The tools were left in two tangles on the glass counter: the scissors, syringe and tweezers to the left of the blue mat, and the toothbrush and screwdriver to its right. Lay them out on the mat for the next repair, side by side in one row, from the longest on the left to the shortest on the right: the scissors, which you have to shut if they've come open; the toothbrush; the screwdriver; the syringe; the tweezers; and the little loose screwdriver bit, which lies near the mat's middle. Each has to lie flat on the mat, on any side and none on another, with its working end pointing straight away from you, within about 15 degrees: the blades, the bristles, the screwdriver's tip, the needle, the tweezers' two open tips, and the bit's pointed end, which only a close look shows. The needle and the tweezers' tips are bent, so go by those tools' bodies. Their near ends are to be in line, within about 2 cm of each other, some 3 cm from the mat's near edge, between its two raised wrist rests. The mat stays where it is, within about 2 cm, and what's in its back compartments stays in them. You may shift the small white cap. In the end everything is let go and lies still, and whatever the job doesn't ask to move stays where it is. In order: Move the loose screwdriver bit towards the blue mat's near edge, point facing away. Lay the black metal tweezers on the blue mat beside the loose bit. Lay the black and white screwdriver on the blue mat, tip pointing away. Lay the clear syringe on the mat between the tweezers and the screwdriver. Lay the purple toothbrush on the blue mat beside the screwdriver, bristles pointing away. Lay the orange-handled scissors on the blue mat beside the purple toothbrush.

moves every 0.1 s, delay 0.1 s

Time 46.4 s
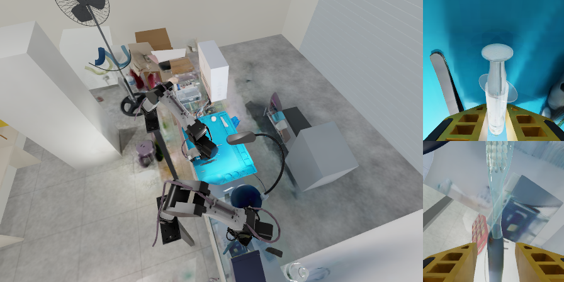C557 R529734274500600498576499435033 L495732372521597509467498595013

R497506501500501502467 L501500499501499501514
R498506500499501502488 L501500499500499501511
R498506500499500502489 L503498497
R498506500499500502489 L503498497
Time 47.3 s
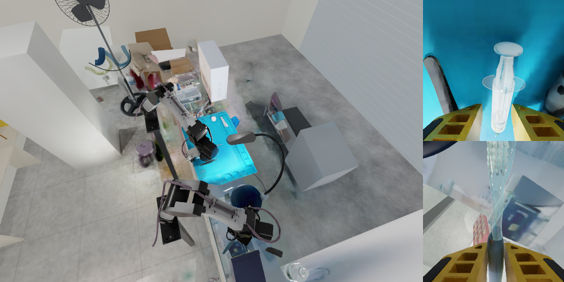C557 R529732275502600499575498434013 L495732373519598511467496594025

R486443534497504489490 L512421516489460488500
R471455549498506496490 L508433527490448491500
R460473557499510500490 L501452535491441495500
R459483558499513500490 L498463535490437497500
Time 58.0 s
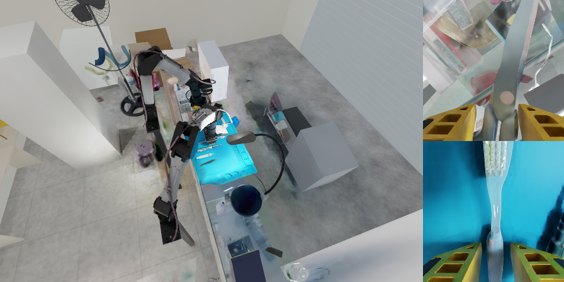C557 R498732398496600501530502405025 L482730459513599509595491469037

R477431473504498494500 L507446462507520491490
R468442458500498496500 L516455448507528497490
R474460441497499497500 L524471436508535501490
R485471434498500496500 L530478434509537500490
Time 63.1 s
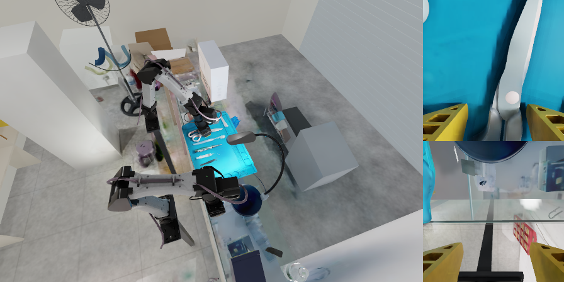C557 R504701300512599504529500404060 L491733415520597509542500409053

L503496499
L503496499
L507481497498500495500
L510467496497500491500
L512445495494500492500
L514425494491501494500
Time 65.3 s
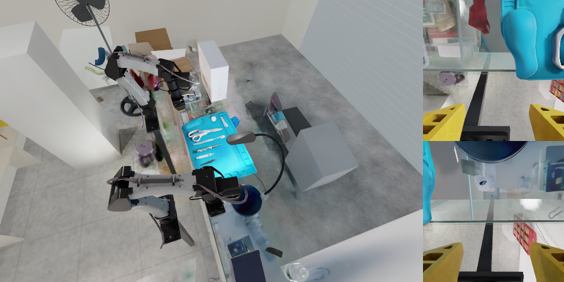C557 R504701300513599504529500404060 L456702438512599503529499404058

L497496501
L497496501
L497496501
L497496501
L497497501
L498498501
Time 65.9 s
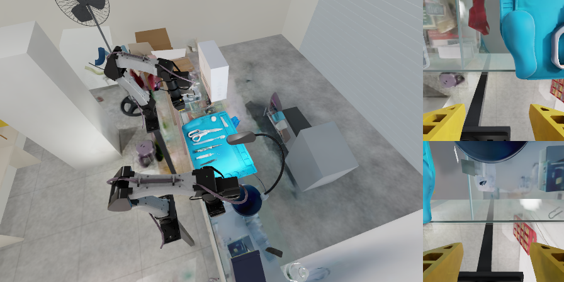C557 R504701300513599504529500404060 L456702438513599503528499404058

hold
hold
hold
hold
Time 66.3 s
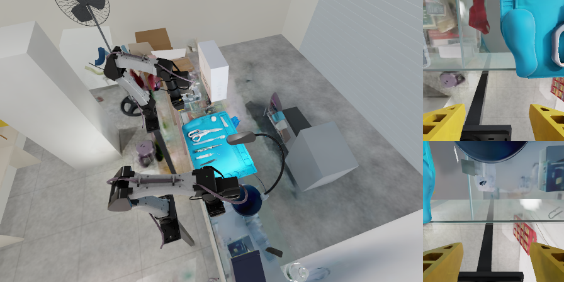C557 R504701300513599504529500404060 L456701438513599503528499404058

hold
hold
hold
hold
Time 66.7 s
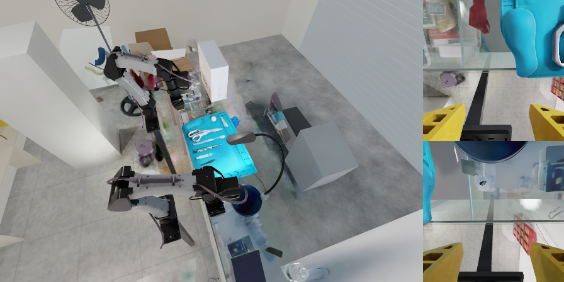C557 R504701300513599504529500404060 L456701438513599503528499404058

hold
hold
hold
hold
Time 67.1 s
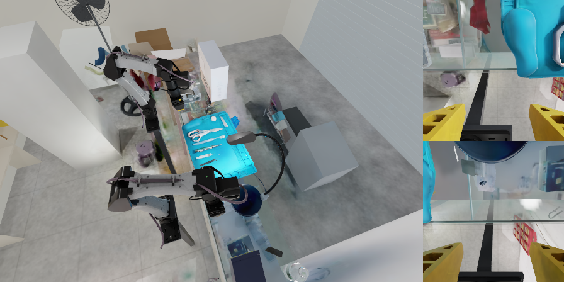C557 R504701300513599504529500404060 L456701438513599503528499404058

hold
hold
hold
hold
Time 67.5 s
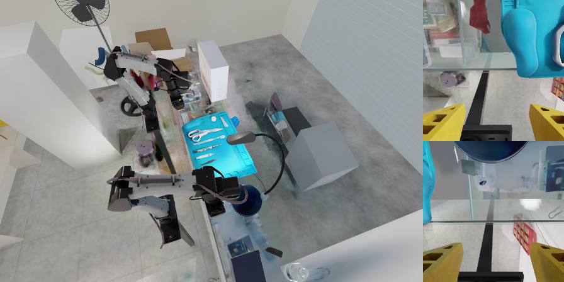C557 R504701300513599504529500404060 L456701438513599503528500404058

done
